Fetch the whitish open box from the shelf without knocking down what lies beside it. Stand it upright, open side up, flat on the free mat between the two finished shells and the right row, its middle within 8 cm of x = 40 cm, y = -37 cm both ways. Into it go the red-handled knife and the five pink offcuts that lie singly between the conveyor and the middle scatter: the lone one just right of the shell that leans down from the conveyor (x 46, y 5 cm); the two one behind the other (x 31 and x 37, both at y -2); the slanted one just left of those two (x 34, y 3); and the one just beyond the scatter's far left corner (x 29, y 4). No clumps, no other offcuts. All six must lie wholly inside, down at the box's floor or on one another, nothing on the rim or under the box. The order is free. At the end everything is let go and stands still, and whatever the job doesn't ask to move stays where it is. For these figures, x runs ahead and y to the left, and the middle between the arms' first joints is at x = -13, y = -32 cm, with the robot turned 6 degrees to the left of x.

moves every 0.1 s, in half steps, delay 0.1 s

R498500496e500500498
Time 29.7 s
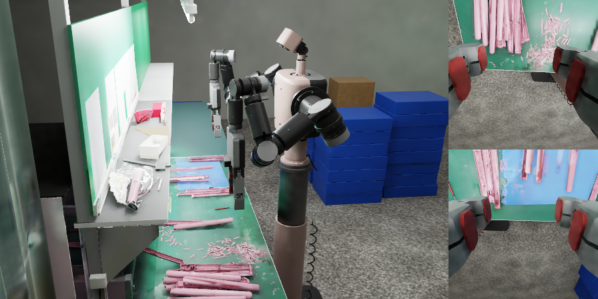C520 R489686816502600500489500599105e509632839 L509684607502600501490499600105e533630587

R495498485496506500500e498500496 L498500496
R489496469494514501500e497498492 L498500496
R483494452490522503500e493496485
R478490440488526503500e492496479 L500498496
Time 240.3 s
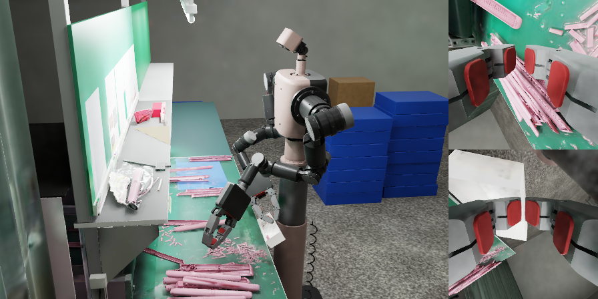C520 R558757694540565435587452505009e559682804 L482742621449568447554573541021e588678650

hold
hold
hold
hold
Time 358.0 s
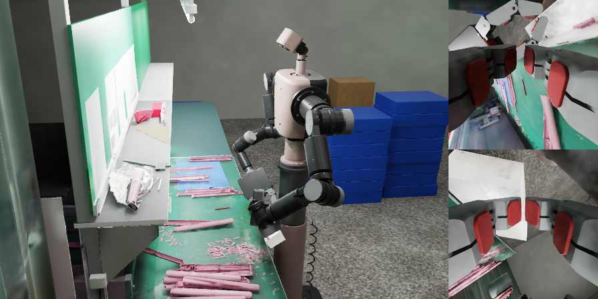C520 R558757694540565435587452505009e559682804 L538734683512549587484587453021e574657568

hold
hold
hold
hold
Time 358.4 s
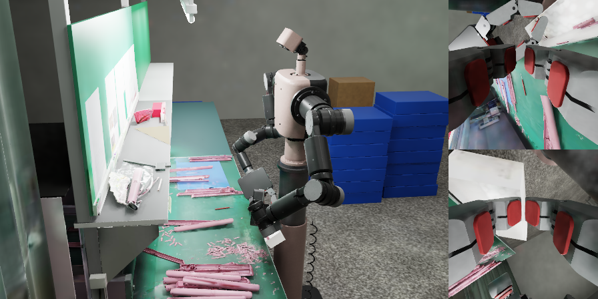C520 R558757694540565435587452505009e559682804 L538734683512549587484587453021e574657568

hold
hold
hold
hold
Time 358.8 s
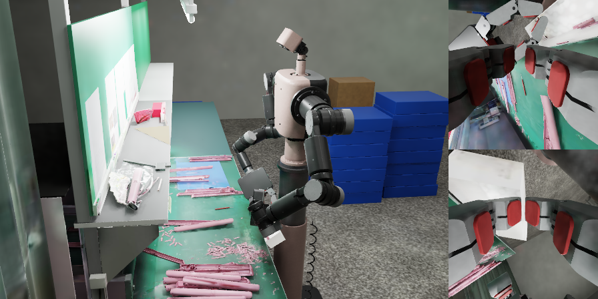C520 R558757694540565435587452505009e559682804 L538734683512549587484587453023e574657568

hold
hold
hold
hold
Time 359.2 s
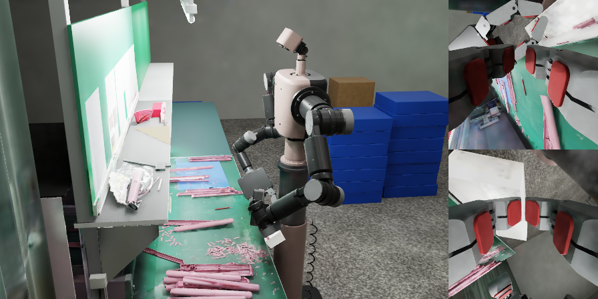C520 R558757694540565435587452505009e559682804 L538734683512549587484587453022e574657568

hold
hold
hold
hold
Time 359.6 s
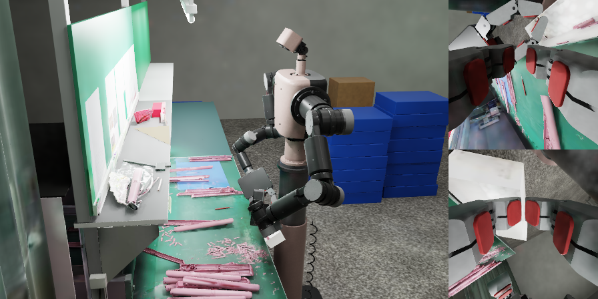C520 R558757694540565435587452505009e559682804 L538734683512549587484587453024e574657568

hold
hold
hold
hold
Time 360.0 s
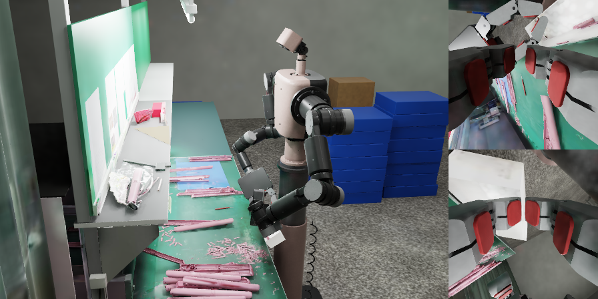C520 R558757694540565435587452505009e559682804 L538734683512549587484587453024e574657568

hold
hold
hold
hold
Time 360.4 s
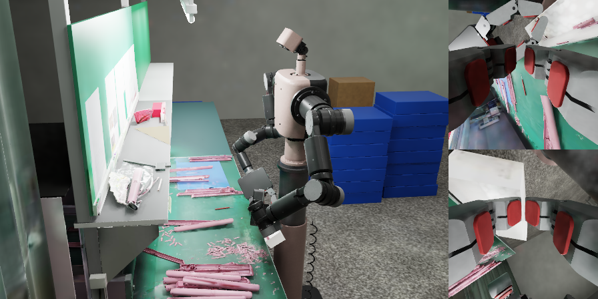C520 R558757694540565435587452505009e559682804 L538734683512549587484587453022e574657568

hold
hold
hold
hold
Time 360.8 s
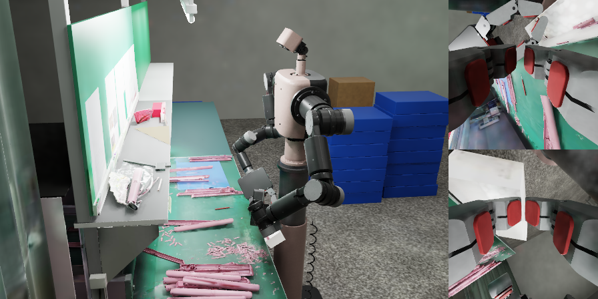C520 R558757694540565435587452505009e559682804 L538734683512549587484587453021e574657568

hold
hold
hold
hold
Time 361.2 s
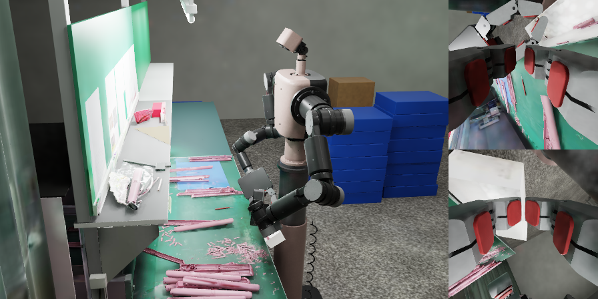C520 R558757694540565435587452505009e559682804 L538734683512549587484587453021e574657568

hold
hold
hold
hold
